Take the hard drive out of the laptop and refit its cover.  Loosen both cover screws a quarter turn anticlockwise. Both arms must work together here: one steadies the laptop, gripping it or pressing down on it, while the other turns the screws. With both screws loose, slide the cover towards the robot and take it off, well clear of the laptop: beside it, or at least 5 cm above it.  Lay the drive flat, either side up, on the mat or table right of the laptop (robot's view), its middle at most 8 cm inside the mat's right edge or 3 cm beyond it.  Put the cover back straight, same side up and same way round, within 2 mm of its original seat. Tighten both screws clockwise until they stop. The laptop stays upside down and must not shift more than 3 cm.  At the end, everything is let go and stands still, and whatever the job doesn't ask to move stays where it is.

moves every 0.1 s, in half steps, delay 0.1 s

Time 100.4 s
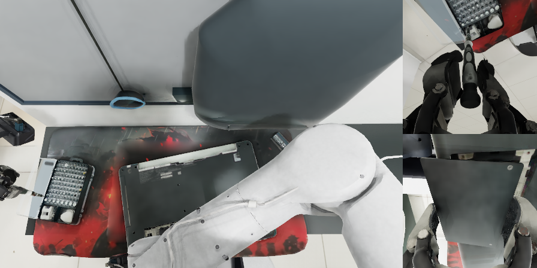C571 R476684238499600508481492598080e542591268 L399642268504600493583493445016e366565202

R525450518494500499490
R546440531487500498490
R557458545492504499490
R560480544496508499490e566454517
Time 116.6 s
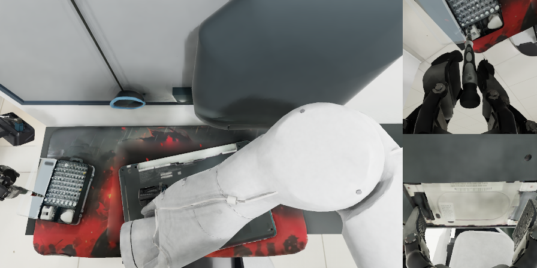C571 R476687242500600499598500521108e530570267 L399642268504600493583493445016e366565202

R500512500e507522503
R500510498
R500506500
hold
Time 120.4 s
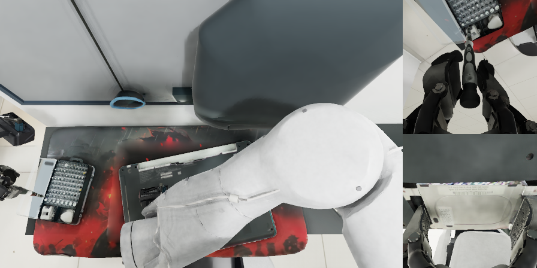C571 R477687242500600499598500521101e531572268 L399642268504600493583493445016e366565202

hold
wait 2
R500496500
R500492500
R498490500
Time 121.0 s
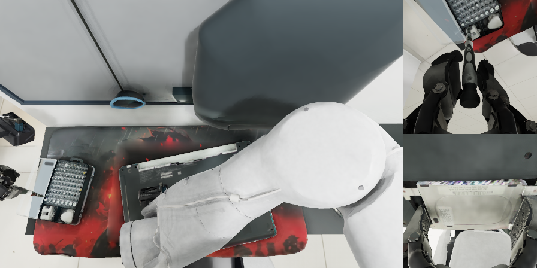C571 R477686242500600499598500520101e531571268 L399642268504600493583493445016e366565202

R498488500
R500492502
hold
hold
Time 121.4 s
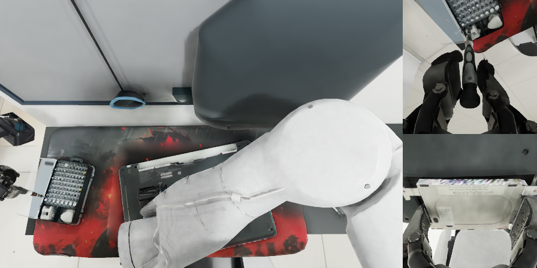C571 R476684242500600499598500520101e531570268 L399642268504600493583493445016e366565202

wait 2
R504486501
R511472502
R530466507500498500490
R549468512502494500490
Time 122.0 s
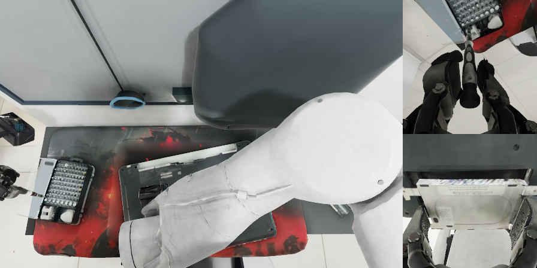C571 R478681242500600499598500521101e534567269 L399642268504600493583493445016e366565202

R560478518502482500490
R560488518500472500490e529450503
R564498519500468500490e520448499
R567500523502464500490
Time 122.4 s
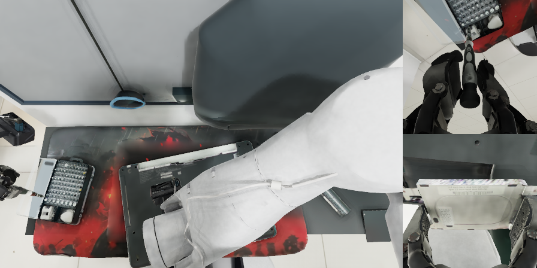C571 R490677246499600499592501538101e541558270 L399642268504600493583493445016e366565202

R567502523502462498490
R565502521502462498490
R565502521502464498490
R567500521502464498490
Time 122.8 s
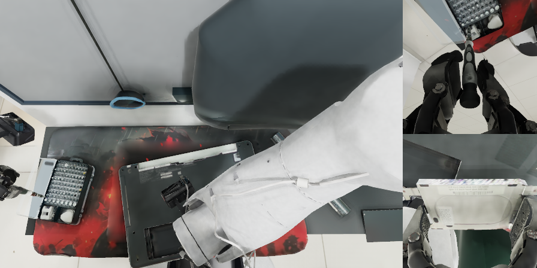C571 R501678249499600499580501560101e544551269 L399642268504600493583493445016e366565202

R567500521500462498490e533478500
R567500521500462498490e536482500
R564502519500466500490
R566502519502464498490
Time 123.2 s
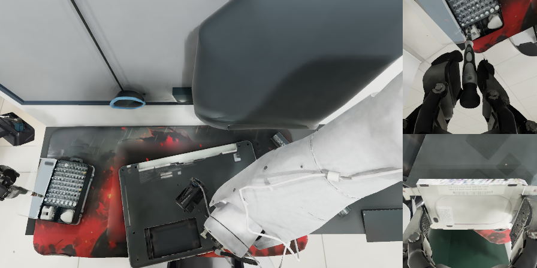C571 R513678253499600499560501580101e549545269 L399642268504600493583493445016e366565202

R568502519502464498490
R566502519502462498490e517480495
R567500521502462498490e522484496
R566500519500464498490
